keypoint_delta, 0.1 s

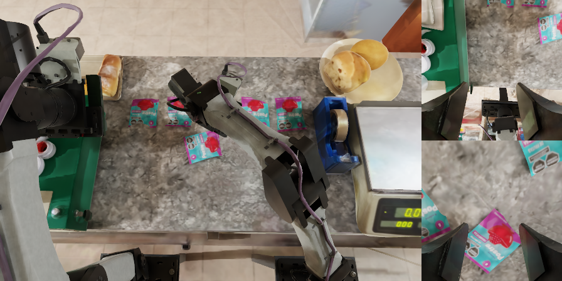R 10 730 344, 28 85 44, 86 -1 -52, 66. L -241 469 218, -3 86 51, 100 3 1, 63. Camera 800, 0 93 36, 100 1 0

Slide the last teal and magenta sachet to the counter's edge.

R501515508493497507501501503 L500500500505500500496500500
